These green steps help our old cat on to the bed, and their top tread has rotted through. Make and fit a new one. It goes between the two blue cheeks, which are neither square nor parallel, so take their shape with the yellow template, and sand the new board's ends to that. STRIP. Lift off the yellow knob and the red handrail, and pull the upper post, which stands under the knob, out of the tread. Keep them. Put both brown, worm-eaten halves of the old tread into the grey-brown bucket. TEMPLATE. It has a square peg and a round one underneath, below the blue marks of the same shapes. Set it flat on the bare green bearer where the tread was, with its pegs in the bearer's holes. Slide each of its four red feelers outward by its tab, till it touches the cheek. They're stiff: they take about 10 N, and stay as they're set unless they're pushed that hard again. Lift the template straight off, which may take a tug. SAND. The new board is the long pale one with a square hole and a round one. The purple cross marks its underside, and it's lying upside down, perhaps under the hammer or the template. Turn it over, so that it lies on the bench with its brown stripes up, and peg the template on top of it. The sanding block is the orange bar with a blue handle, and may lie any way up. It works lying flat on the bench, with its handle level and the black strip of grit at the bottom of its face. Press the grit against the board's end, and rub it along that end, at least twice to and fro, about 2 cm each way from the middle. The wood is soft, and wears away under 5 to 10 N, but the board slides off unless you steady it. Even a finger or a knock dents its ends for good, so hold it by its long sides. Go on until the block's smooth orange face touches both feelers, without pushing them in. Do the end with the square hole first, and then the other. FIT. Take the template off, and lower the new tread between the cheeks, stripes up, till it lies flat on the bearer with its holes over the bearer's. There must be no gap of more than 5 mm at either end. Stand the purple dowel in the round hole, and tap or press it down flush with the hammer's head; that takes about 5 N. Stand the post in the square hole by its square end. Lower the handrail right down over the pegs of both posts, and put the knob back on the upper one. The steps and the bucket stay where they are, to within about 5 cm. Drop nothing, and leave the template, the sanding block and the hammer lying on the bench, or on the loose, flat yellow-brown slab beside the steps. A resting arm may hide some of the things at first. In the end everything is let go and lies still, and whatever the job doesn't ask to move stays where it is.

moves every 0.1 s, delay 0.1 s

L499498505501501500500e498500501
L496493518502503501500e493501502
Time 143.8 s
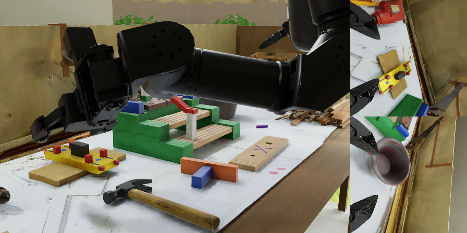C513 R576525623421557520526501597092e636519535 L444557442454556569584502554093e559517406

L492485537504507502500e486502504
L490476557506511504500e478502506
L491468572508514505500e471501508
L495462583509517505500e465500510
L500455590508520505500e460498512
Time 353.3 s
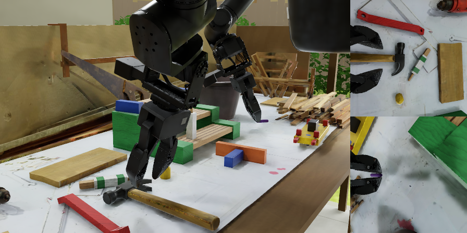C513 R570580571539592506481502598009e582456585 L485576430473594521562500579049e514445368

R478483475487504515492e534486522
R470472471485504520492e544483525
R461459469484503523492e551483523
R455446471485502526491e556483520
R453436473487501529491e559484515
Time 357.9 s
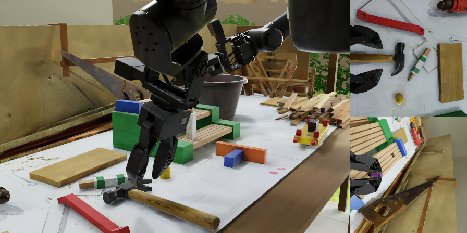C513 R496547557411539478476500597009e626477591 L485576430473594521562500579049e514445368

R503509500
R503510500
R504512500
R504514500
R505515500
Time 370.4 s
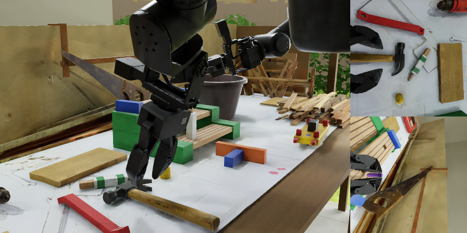C513 R496544559405530496496499600009e628482589 L485576430473594521562500579049e514445368

R501494495499515508491
R501498495500515508491
R500500495501515509491
R500506496501512506491
R500508496500509504491
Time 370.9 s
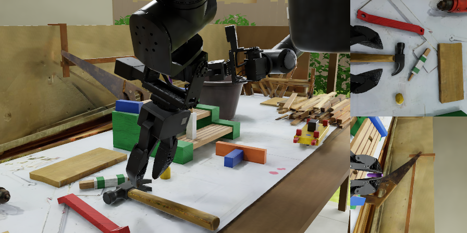C513 R496541559404514524524499597009e624493582 L485576430473594521562500579049e514445368

R500506500501509505491
R500505498501507504491
R501506498501507503491
R500505499501508504491
R500506498501509504491
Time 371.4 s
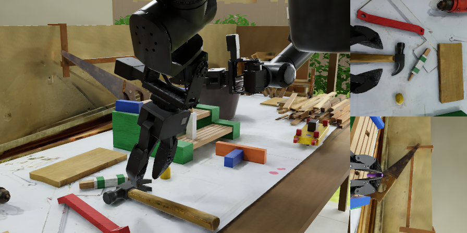C513 R497543559408506538538499592009e620500574 L485576430473594521562500579049e514445368

R500506498501507504491
R500503498501503502491
R500502500
R500500499
hold
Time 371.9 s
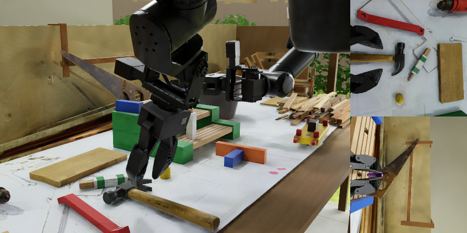C513 R497545559411502545545499589009e617505569 L485576430473594521562500579049e514444368

hold
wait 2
L500484510501507501540
L499468521501514501540
L495463536502518502535
L493465545502520503517
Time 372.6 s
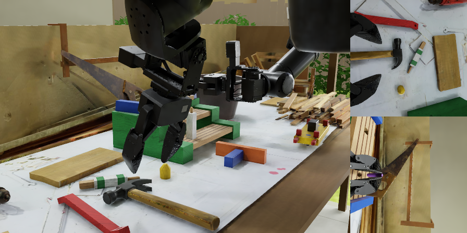C513 R497545559411502545545499589009e617505569 L486569435476594524572500570081e515442367

L495473544502517502506
L495479541503514502500
L497483537502513501500
L497484536502514501500
L496485538502514501500
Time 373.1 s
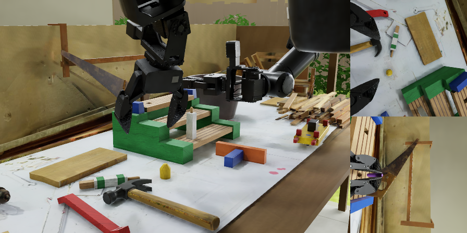C513 R497545559411502545545499589009e617505569 L485558454483593533588500547093e510445371

L496486536502513501500
L496487538502513501500
L495488537502513502500
L496488537502513501500
L497489537502513501500
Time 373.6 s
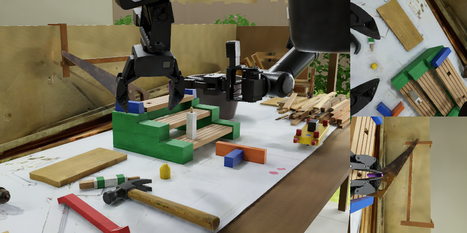C513 R497545559411502545545499589009e617505569 L485552472491592538597500524093e502453379

L496489538502513501500
L498489537502513500500
L497490538502513501500
L497491538502513501500
L499492537502512500500
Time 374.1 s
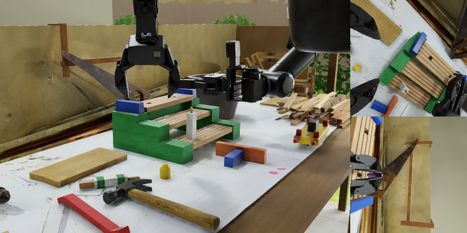C513 R497545559411502545545499589009e617505569 L484548490500591541600500500093e494460391

L498494536502512500500
L499496536501513500500
L500496535501513500500
L501497536501513500500
L500499537501513500500
